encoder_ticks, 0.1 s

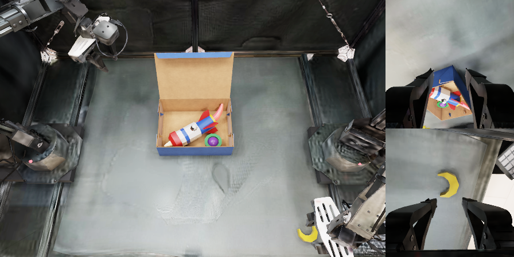R joints 59 -3 41 0 51 -128, -242 -320 66, -1 0 -100, -99 -12 1, 38. L joints 59 -11 23 -20 76 88, 226 254 202, -14 -31 -94, 90 -43 0, 42. Camera -295 -15 828, 43 2 -90, 1 -100 -2
2722,2008,2510,2045,2634,594,38,2724,1920,2306,1821,2915,3049,42

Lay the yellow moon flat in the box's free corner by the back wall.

2747,2024,2508,2042,2626,599,37,2724,1920,2306,1821,2915,3049,41
